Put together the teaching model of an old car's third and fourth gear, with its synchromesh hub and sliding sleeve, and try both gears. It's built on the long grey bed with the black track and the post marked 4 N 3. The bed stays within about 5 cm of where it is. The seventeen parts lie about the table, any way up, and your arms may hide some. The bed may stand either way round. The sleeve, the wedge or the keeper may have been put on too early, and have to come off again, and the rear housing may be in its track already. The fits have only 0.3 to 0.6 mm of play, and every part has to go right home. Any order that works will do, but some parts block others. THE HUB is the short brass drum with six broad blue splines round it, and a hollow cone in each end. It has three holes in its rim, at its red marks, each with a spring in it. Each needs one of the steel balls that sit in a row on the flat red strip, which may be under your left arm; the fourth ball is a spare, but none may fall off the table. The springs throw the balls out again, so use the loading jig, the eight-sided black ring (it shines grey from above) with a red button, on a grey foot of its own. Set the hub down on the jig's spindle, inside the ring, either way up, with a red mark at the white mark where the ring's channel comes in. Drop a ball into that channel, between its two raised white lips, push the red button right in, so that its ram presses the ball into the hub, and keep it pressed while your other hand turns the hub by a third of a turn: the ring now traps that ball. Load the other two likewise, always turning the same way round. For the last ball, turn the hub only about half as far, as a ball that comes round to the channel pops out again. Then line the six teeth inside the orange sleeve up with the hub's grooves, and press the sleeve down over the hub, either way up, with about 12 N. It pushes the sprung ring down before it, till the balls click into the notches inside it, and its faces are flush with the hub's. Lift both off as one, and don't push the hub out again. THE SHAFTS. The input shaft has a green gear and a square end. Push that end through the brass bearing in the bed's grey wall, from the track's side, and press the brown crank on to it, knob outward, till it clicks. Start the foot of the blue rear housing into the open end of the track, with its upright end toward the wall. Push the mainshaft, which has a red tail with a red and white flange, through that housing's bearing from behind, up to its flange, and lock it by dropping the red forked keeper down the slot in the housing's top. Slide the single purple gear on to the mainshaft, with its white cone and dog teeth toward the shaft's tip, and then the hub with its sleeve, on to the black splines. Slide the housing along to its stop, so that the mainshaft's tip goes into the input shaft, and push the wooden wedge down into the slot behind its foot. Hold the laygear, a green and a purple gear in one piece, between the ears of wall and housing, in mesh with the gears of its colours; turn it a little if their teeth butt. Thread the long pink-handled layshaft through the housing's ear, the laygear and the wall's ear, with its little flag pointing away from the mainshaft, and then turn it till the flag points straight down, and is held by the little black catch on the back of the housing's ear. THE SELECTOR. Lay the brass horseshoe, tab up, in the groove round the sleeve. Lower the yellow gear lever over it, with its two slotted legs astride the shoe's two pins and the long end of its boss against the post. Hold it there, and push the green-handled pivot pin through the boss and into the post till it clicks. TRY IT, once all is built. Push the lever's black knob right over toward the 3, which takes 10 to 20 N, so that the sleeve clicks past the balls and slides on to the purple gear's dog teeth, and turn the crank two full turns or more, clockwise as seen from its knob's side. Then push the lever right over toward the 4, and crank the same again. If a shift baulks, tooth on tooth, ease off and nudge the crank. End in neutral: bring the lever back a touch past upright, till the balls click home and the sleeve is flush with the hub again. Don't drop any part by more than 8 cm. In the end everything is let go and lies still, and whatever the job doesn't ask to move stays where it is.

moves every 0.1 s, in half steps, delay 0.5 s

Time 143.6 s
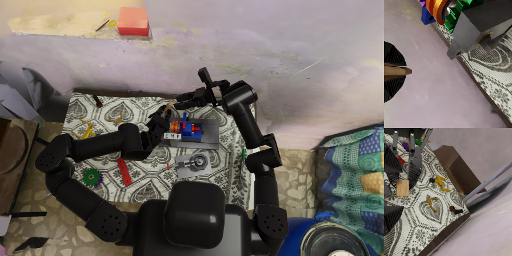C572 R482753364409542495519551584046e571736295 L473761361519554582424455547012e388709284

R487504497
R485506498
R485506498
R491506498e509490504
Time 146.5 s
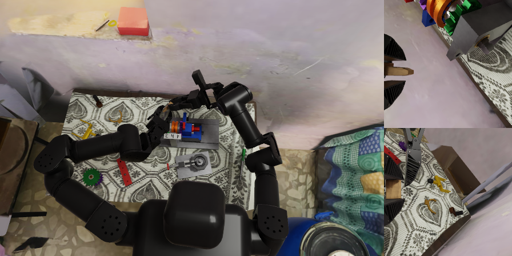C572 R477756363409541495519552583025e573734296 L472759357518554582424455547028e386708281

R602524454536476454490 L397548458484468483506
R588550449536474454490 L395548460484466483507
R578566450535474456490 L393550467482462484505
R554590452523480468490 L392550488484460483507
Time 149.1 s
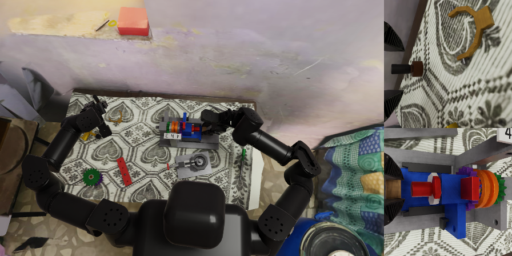C572 R518789345450587504505499600025e604730283 L380793378472580554411500454053e379714269

R499508494
R499508494
R500510498
R500510500
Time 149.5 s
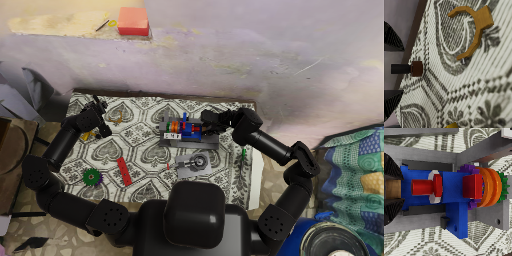C572 R518791345450587504505499600025e604731283 L380793378472580554411500454053e379714269

R500512498
R500512494
R500514494
R501516496
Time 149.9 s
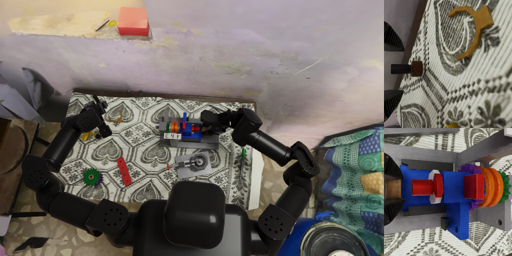C572 R517792345450587504505498600025e604731283 L380793378472580554411500454054e379714269

R501516496
R501516496
R501516496
R501516496
R503516495
R503516495
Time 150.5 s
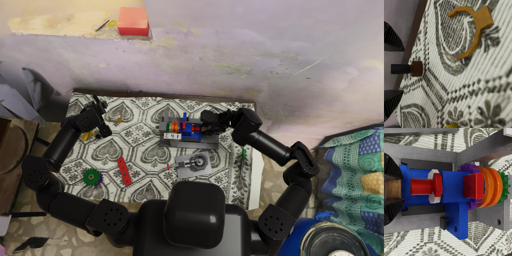C572 R517792345450586504505498600025e604731283 L380793378472580554411500454053e379714269

R503516495
R503516495
R503516495
R503516495
R503516495
R503516495
R503516495
R503510495
R503504495496500499490
R502500493
R502498493
R500498494
R501498496
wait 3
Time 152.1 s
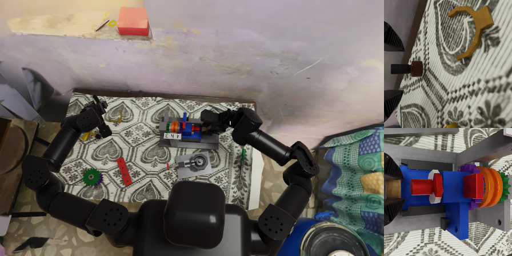C572 R517792345450586503505500600025e604731283 L380793378472580554411500454054e379714269

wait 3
R500502498
R498504499
R500506500
R500506500
R500508500
R498508500
R500512500
R498514499
R498510499
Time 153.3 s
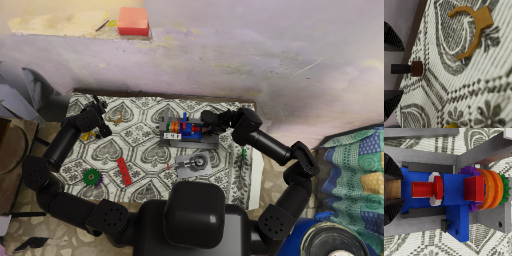C572 R518792344450587502504500600025e604731283 L380793378472580554411500454054e379714269

R498506499
hold
hold
hold
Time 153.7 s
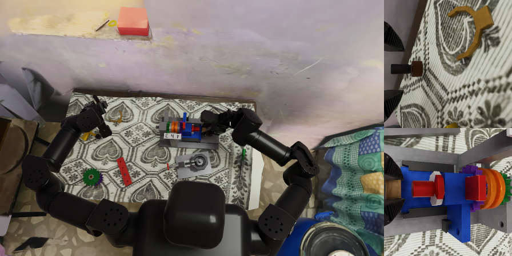C572 R518793344450587502505500600025e604731283 L380793378472580554411500454054e379714269

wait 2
R500506500
R500510500
R500512500
R501512498
R503514497498502499490
R503512497
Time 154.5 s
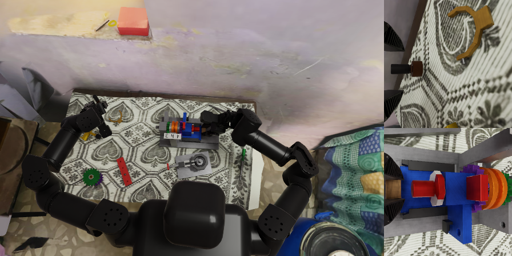C572 R517794345450587502505500600025e603732283 L380793378472580554411500454054e379714269

R503508497
R503508497
R503508497
R503508497
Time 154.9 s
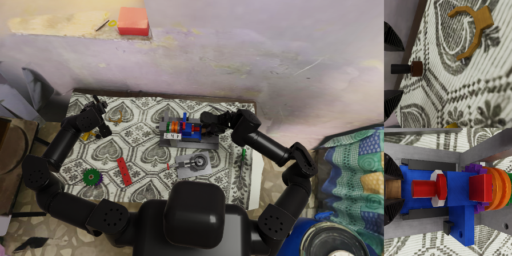C572 R517796345450587502505500600025e603733282 L380793378472580554411500454054e379714269

R503508497
R503508497
R503508497
R503508497
R503508497
R503508497
R503508497
R503508497
R503508497
R503508497500500498520 L494524516500498502500
R503508497500500498520 L487548530502494501500
R514484497500500498518 L485556531
R521454503500502500508 L480550526
R530448513500504502500 L482534521
R537458518 L488526511
R552476526499512502500 L493514504498498500460
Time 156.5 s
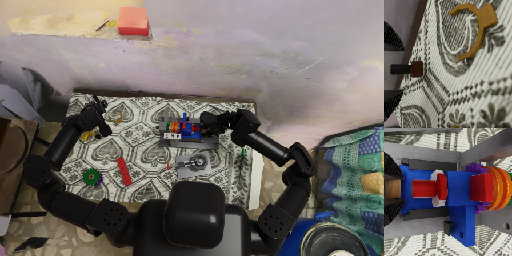C572 R517797344451587501504501600037e604732282 L379797381471579554412500453054e381716272

R563488536495518503500 L496506501498498500460
R553496532495516503500 L500502500500500500460
R553498530495518503500 L500500500500500500471
R558496533493522504500 L500500500500500500471
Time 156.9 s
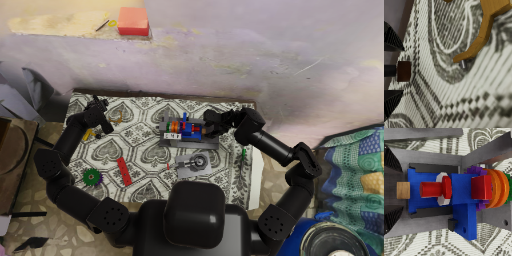C572 R523790344450587501506502600044e606730281 L376805386471579554412500452054e385719277

R564496536493522504500 L500500500500500500471
R564496534491522504500
R566498535489524505500
R563498536491524504500e499506496
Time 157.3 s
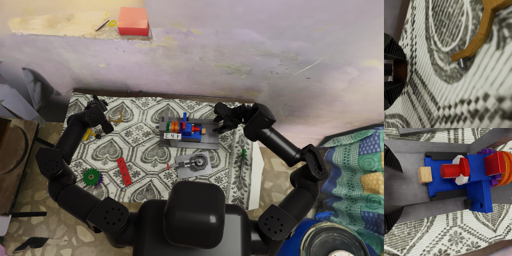C572 R533789350448586503517506598044e610728279 L376806386470579554412500452030e386720278

R563496536493524504496e500506498
R553496530493520506500
R548496527493516504500
R539496523495512503500
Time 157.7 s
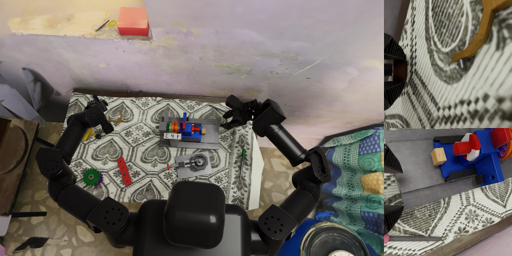C572 R545789357446584505532514594044e611728278 L376806386470579554412500452030e386720278

R532492521499510502500
R527494516499508502500
R520494514
R518494514500504500500
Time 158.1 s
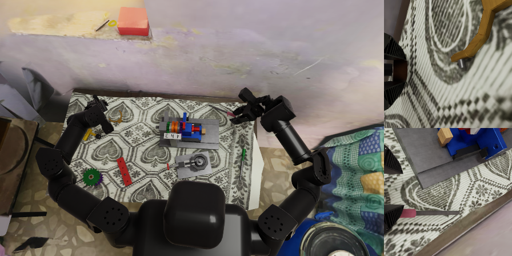C572 R557789362445583508545521587041e611728278 L376806386470579554412500452030e386720278

R513494511
R511494510498504500500
R512496507
R513496509
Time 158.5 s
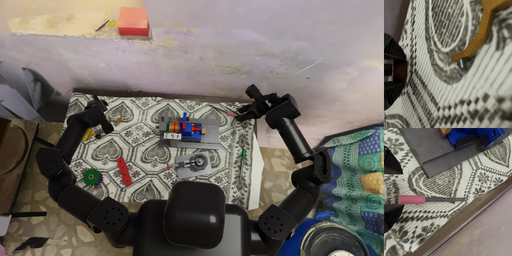C572 R562789365444582509549524584041e610727279 L376806386470579554412500452030e386720278

R512496507500502500500
R506496507
R501496504
R500496502
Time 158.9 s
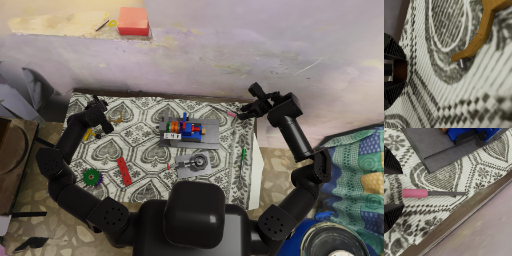C572 R564788367444582510551525583041e610727280 L376806386470579554412500452030e386720278

R500494502
R500494502
R500496502
hold
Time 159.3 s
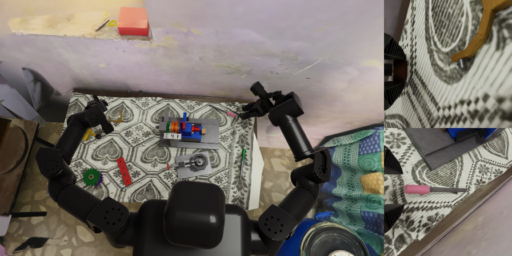C572 R566789367444582510551525582041e610726280 L376806386470579554412500452030e386720278

hold
L503478497499498496490
L507456496498496492490
L538434486492488475490
L568426475488478460490
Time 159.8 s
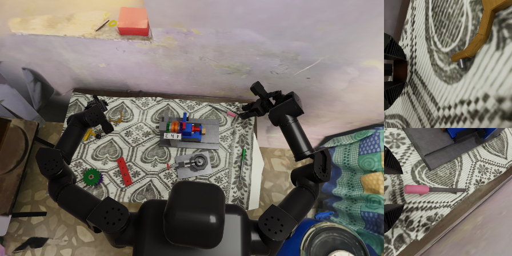C572 R566788368444582510551525582041e610726280 L376806386470579554412500452030e385719277

L589434470487474454490
L598450461482472453490
L602464456479470456490
L601474452475470459490
L605482451473470459490
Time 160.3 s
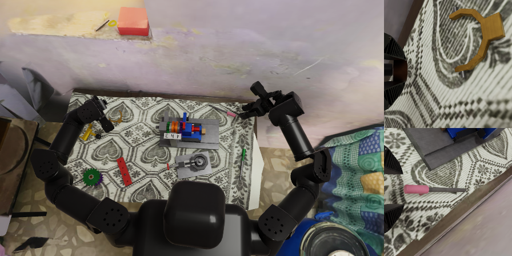C572 R566788368444582510551525582041e610726280 L384797381480587545419511443030e384716276

L605486451472468462490
L607490449469468465490e507524502
L609494448465468467490e510528506
L611498448463468466490
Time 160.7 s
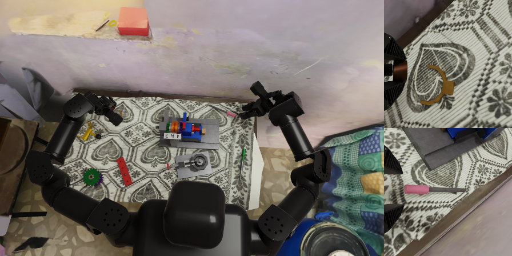C572 R566788368444582510551525582041e610726280 L404789371502596527439523424030e382715274

L609498448459470469490
L596502456461472475490
L589504459464474478490
L568506467465478482490
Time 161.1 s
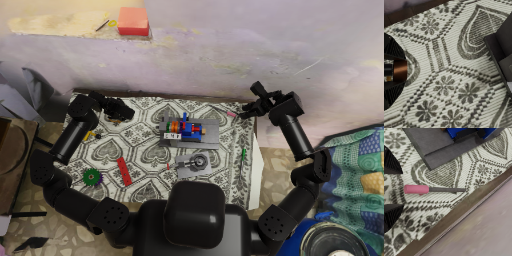C572 R566788368444582510551525582041e610726280 L425788360524597508466515407030e383718275

L557506473467482483490
L529504491484488492490
L506500500496496499490
L499496504
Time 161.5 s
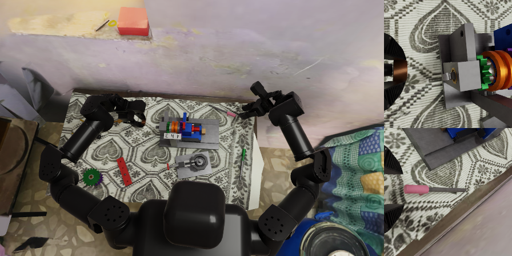C572 R566788368444582510551525582041e610726280 L445789350543590488488492401030e387722278

L499496504
L499496504
L499496504
L501496504
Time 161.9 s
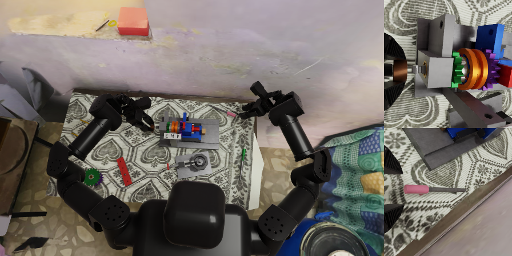C572 R566788368444582510551525582041e610726280 L453790346550584478495478403030e390725281

L500498502
hold
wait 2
L506500500508500500490
L513502501515502502490
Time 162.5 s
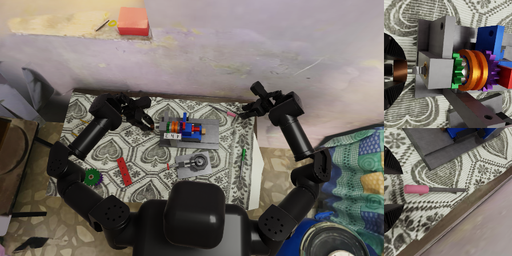C572 R566788368444582510551525582041e610726280 L453789347550584479495478403030e390725281

L514502497509502502490
L513502495
L512502497
L516502498
L514500499
L516500498
L520500497
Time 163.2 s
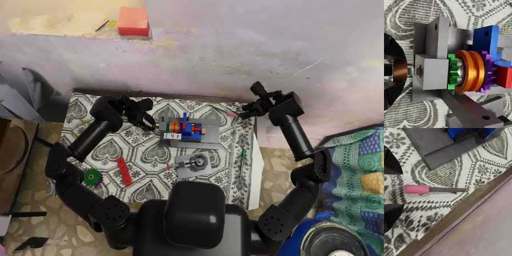C572 R566788368444582510551525582041e610726280 L454789347549586484495484401030e389725280

L524502496
L526500496
L530500497503504495490
L528500497503506495490
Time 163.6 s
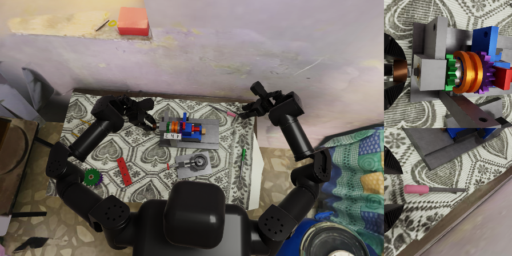C572 R566788368444582510551525582041e610726280 L455789347548586484496484401030e389725280

L520502497
L503502497
L503502497
L503502497
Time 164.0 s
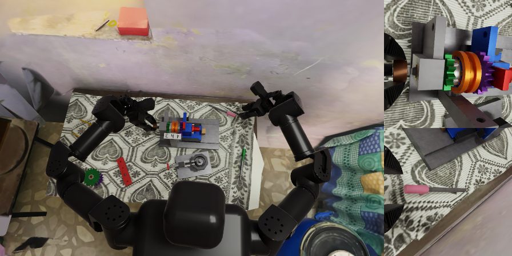C572 R566788368444582510551525582041e610726280 L457789347549586484496484401030e390725281

L503502497
L503502497
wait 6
L502502500500500500520
L502502500500500500520
L501502498500500500518
L500500498498500500508
hold
hold
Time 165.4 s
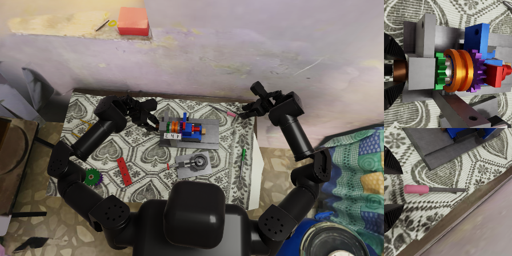C572 R566788368444582510551525582041e610726280 L459789347549585484494485401030e390726281

L497500503
hold
L485478506
L471456509
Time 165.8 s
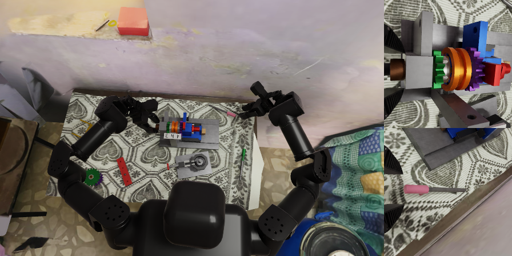C572 R566788368444582510551525582041e610726280 L460789346550585483494484401048e391726281

L463446499504496499500
L460448481506494499500
L450456448511480501500
L442464426517468502500
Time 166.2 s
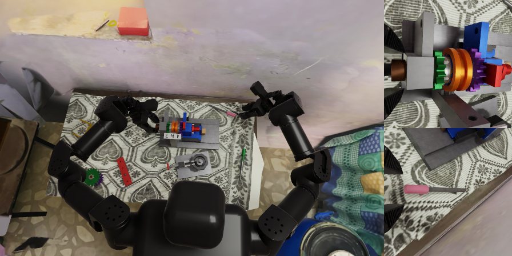C572 R566788368444582510551525582041e610726280 L459788346549585482493484402048e389725280

L434470409519464501500
L436476407516462500500
L432482408516460500500
L432486408518460498500
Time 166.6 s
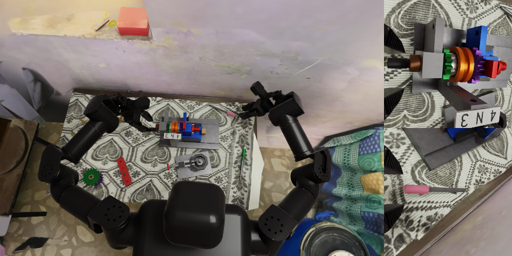C572 R566788368444582510551525582041e610726280 L450778343551586491502488401048e382717271

L431494406517460496500
L431496404518458491500e555376363
L431498406519456487500e568402376
L428504402517456485500
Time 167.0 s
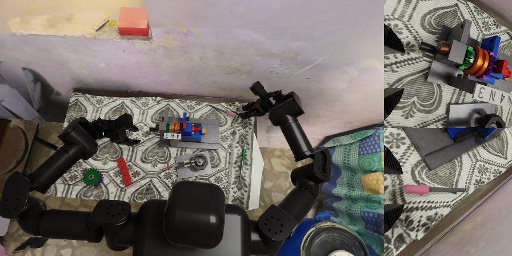C572 R566788368444582510551525582041e610726280 L437772327550585518531502405048e373696243

L431508406518456483500
L428508411522456480500
L425514414523456478500
L419518415523454478500
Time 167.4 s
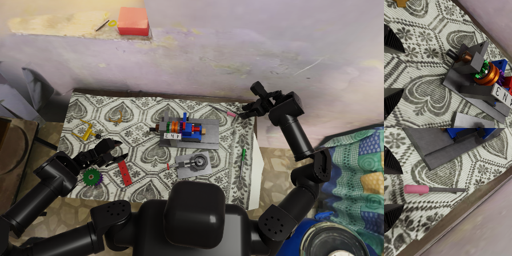C572 R566788368444582510551525582041e610726280 L424770312546578543554514417048e378675217

L422526416527456475500
L422532418529458474500e510582448
L424550426528462472500e502608458
L425562432528466472500
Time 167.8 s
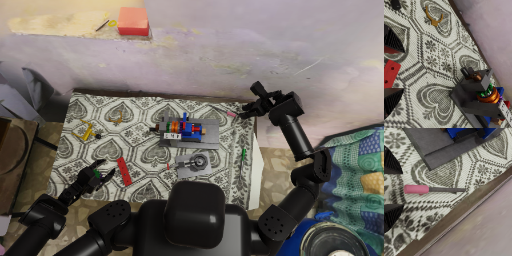C572 R566788368444582510551525582041e610726280 L408771292537562569580517442048e391671195

L443572454523474478500
L459578475518480483500
L475574500511490493500
L486574510
